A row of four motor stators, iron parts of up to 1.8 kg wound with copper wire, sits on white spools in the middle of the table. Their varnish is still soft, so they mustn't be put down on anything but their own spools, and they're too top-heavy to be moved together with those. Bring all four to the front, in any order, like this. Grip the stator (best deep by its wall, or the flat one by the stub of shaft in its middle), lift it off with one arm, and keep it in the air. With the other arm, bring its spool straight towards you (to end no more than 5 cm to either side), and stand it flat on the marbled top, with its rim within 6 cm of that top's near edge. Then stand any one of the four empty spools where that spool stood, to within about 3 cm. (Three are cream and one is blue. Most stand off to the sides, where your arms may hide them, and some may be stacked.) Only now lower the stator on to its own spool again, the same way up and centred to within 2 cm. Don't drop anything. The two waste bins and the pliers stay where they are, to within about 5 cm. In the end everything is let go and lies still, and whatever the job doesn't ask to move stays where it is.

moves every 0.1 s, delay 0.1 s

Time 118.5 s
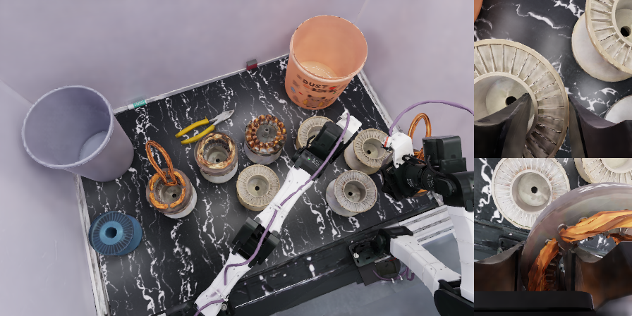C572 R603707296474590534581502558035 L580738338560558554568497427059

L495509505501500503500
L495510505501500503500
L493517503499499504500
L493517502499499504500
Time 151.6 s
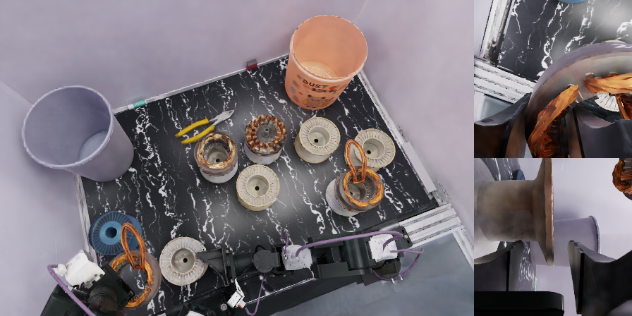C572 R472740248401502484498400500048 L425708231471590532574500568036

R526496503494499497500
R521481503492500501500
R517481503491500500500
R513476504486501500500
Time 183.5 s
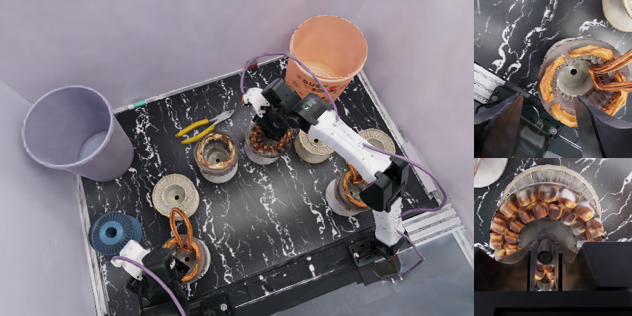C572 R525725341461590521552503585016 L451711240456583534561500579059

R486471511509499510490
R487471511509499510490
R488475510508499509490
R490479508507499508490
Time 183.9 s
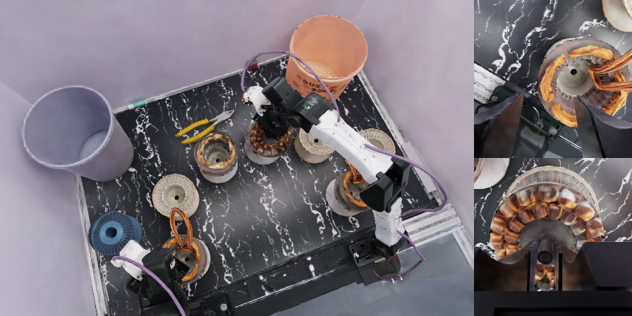C572 R524721342458587524552502585016 L451711240456583534561500579059

R491485507505499506490
R492491506504499505490
R494497504502499503490
R496501503
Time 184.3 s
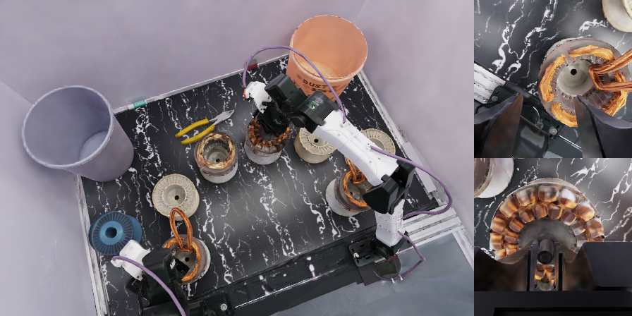C572 R522717344454584527552501586016 L451711240456583534561500579059

R498503501
R499503500
R500503500
R500503501
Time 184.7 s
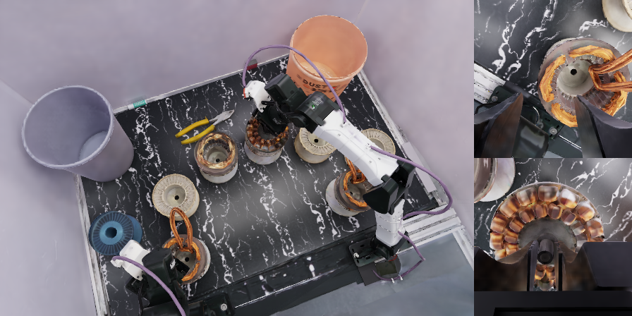C572 R522717344453584527551501586016 L451711241456583534561500579059

R500503501
R500503501
R500503500
R500503500
R500503500
R500503500
R507496501 L506498504500503500500
R513488501500501500490 L511496508500506500500
R525480502 L521493517500511500500
R537473502501501501490 L527490523500513501500
R540469500 L524490521500510501500
R545472497502501500490 L524491522500509502500
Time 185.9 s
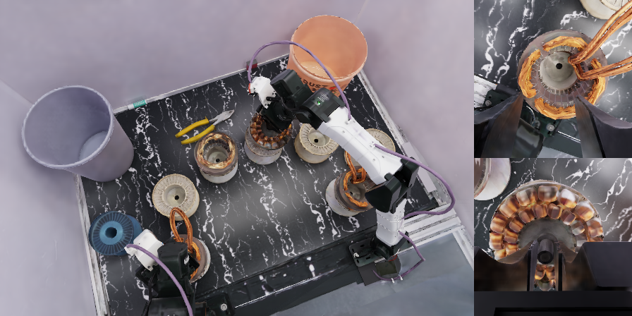C572 R527713347452583529554502584016 L460710248464584542575499566059

R546483494 L523492523501509502500
R546498490497499497490 L527491527501511503500
R544513492495498496490 L529492531502512503505
R542521495494498495490 L528493535503512502505
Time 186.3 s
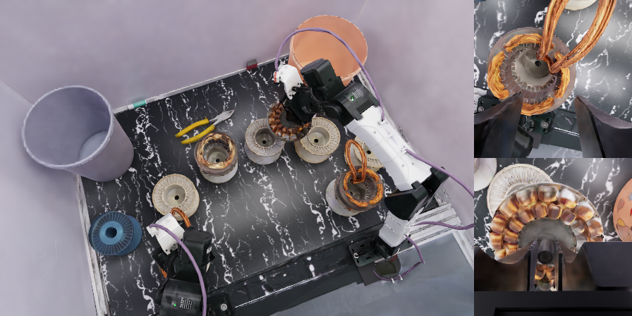C572 R543705348451581534557500582016 L471709256471585545585502553061

R542525496494498495490 L528494538505512502500
R529520496496497496490 L519493530506508502500
R528515496497497498490 L521493531506509501500
R528512497498496499490 L522494534506511502500
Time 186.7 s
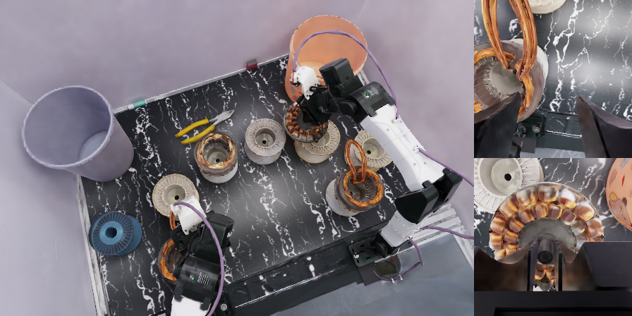C572 R553709349455583532558500581016 L478709263475584548589501545063

R533512497498497500490 L527496540505514502500
R526512496497497500490 L522497533505511502500
R529514498497498499490 L523497534505512501500
R530515499497497499490 L526496535506513501500
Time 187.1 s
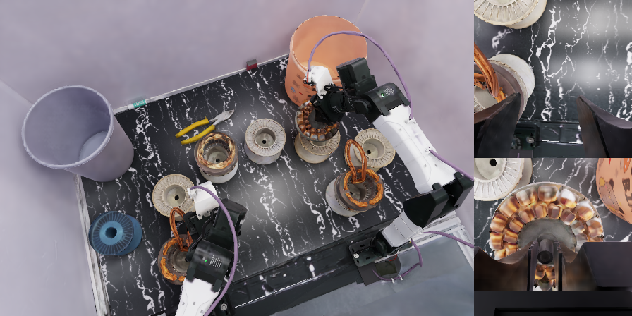C572 R562709350455583534559499581016 L484711272479583552594502535063

R533518498496497499490 L531497540506516500500
R526518496495497499490 L526498533505513500500
R528517496495497499490 L526499534505513500506
R528517494495496499490 L527498536505514500506
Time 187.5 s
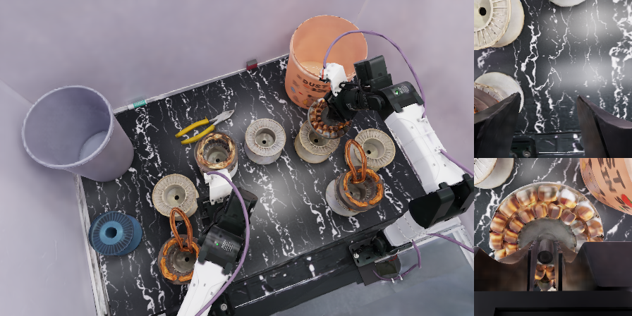C572 R572710353456583536561498579016 L491712280484582556597503524065

R532518492494496500490 L533498542506517499500
R524518490494496500490 L527499534505514499500
R526518488494497500490 L527499534505514499500
R527520485494497500490 L528498536506515499500
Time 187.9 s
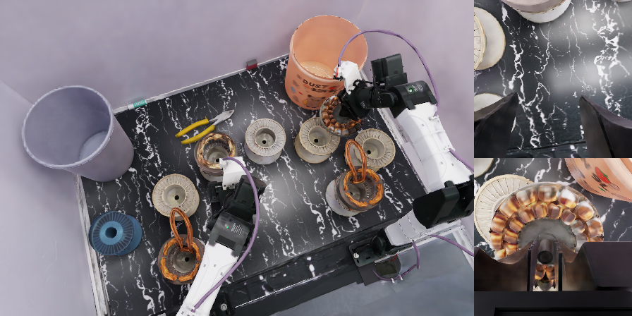C572 R582711355457582537562497578016 L498714290491581558599503512069

R530521483493497501490 L533499543506517499500
R522519484493497502490 L527500535505514499500
R518518486494497502490 L527501535505515499500
R512519485493496502490 L528500536506516498500
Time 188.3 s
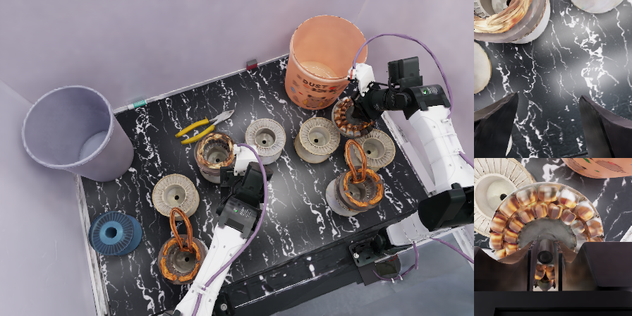C572 R592712354459582539564496577016 L505717299498580560600502500069

R510520483493496503490 L532500542507517498500
R504519483492495503490 L527500535506514498500
R501518484492496503490 L527502535506515498505
R497517486492496503490 L528501536507516498505
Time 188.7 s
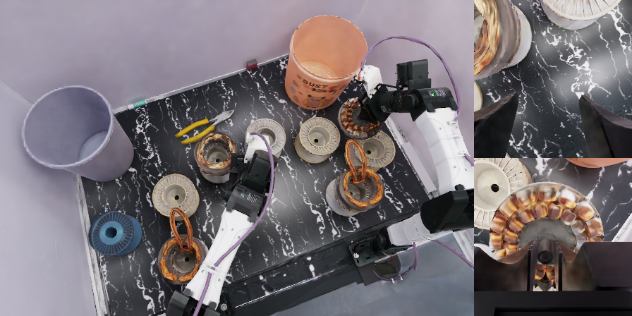C572 R596713353459582539564495577016 L511720308506579561599502488070

R494516486492496503490 L532500543508518497500
R494516486492496503490 L526500535507514497500
R494516486492496503490 L527501535507515497500
R494516487492496503490 L528501535507516497500
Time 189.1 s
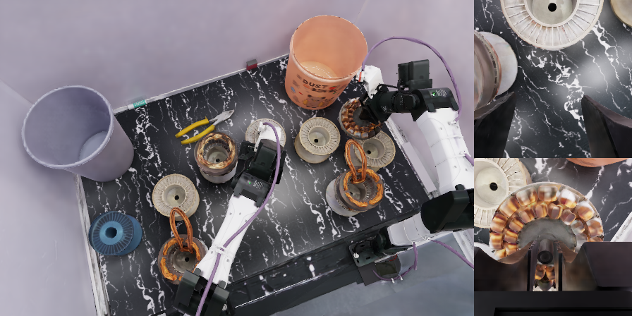C572 R595714352458582538563497577016 L518723317515577562597501475073

R496512489493497502490 L533501543508518497500
R497508492495498501490 L527500535507515497500
R498506494496499501490 L525502531506514497500
R499506496497500500490 L522500527506513497500
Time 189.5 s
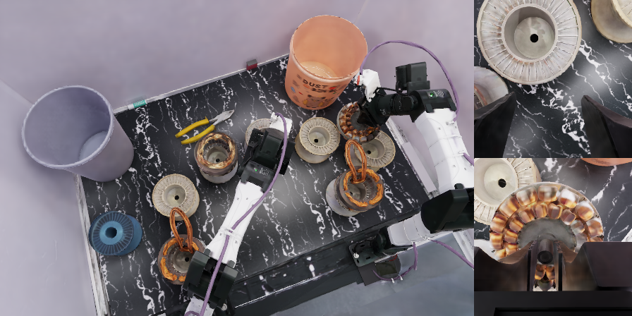C572 R594715350455583534561500579016 L526727327525575562592501461073

R500506497497500500490 L522497530507513496500
R500505497 L520498528507512496500
R500504498 L516499523506510497500
R500503499 L511497517505507498500
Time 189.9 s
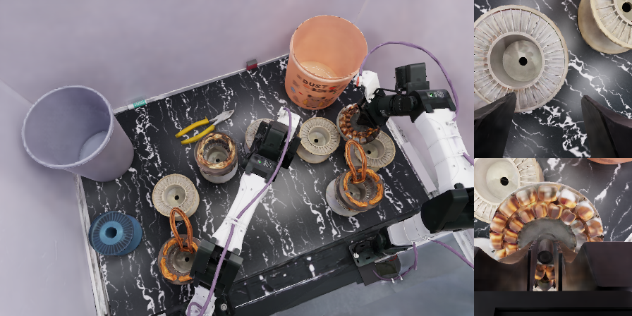C572 R594716349455583533561501579016 L531729332532572561589500454073

R500503500 L509495516505506497500
R500503500 L508494516505506497500
R500503500 L509495516505506497500
R500502500 L508496517504506497500
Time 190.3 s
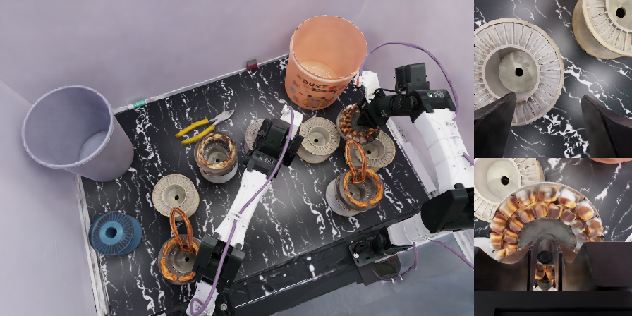C572 R594716349455583533561501579016 L533729335535571561587500450073

R500502500 L508497516504505498500
R500502501 L508497516504505497500
R500502501 L506497512504504498500
R500502501 L504496509503504498500
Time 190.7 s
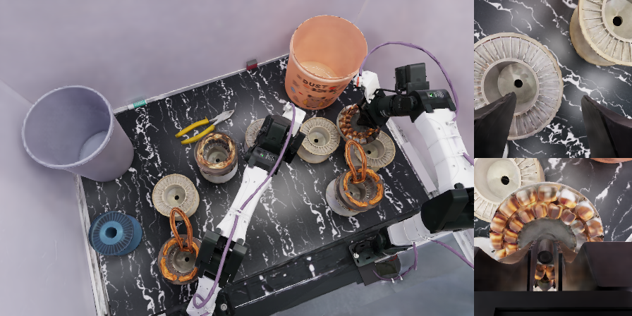C572 R594716349455583533561501579016 L535730337538570560585500447073

L503494509503503498500
L503494509503502498500
L502495508503502498500
L501496507502502498500
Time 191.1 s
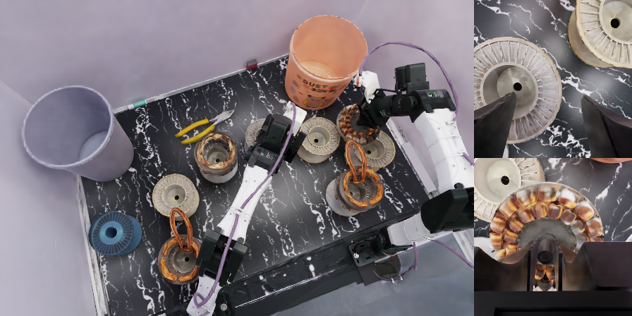C572 R594716349455583533561502579016 L536729338539570560584500446073

L501497506502502498500
L501497505
L501497503
L502498501
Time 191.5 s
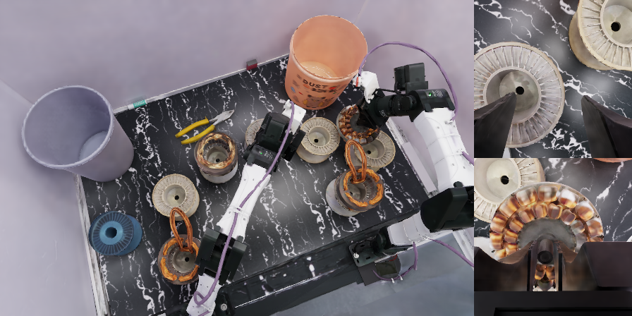C572 R594717349455584532561502579016 L536729339540568561584499445073

hold
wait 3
L501503501
L502507503499499501500
L503514504498499502500
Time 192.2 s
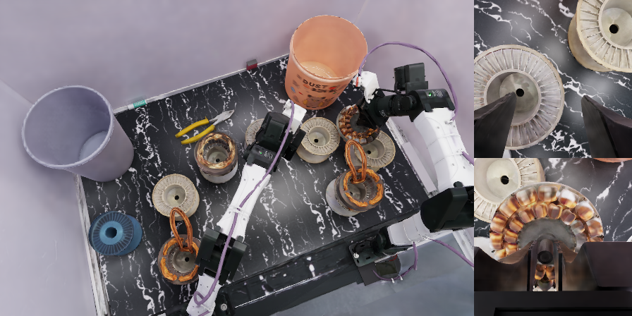C572 R594717349455584532561502579016 L536729340541568561583499445073

L504521505497499503500
L502527502496499503500
L500529500495499504500
L498525499496499504500
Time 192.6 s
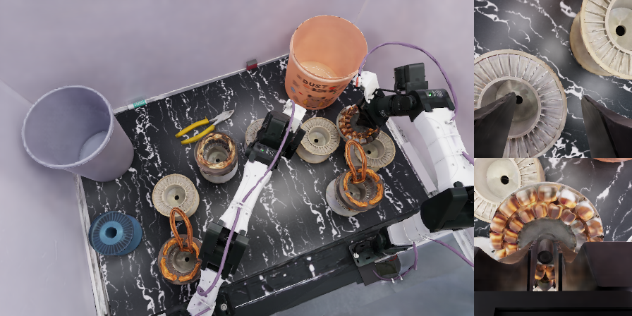C572 R594717349455584532561502579016 L537735342540570559583499445073

L499520498497499503500
L499514498498499503500
L499510499
L499510498
